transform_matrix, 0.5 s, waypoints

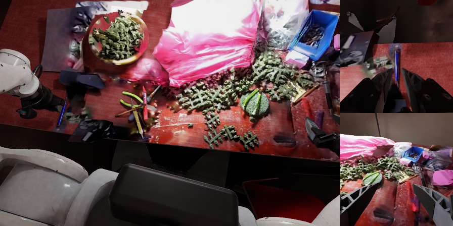R 352 -409 159, 76 29 -58, 38 -93 2, 80. L 190 469 58, -14 -1 -99, -7 100 0, 22. Camera 95 13 810, 24 6 -97, 25 -97 0
right matrix: 0.531 0.375 0.760 0.352 0.235 -0.927 0.294 -0.409 0.814 0.022 -0.580 0.159; gripper: 0.080
left matrix: -0.988 -0.074 -0.138 0.190 -0.074 0.997 -0.005 0.469 0.138 0.005 -0.990 0.058; gripper: 0.022

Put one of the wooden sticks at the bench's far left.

right gripper: 0.079
left matrix: -0.881 0.470 -0.057 0.221 0.469 0.882 0.036 0.346 0.067 0.005 -0.998 0.102
